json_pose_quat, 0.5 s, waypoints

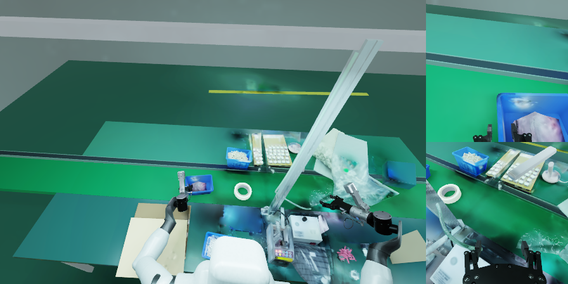R 459 -532 279, 68 40 -61, 50 -86 -1, 71. L 602 288 68, 78 9 -62, 17 -98 8, 36. Camera -56 70 1248, 68 4 -73, 7 -100 1
{"right": {"position": [0.459, -0.532, 0.279], "rotation": [0.119, -0.867, -0.232, -0.425], "gripper": 0.071}, "left": {"position": [0.602, 0.288, 0.068], "rotation": [0.004, -0.894, -0.095, -0.437], "gripper": 0.036}}

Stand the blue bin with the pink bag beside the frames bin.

{"left": {"position": [0.611, 0.289, 0.064], "rotation": [0.005, -0.893, -0.094, -0.439]}}
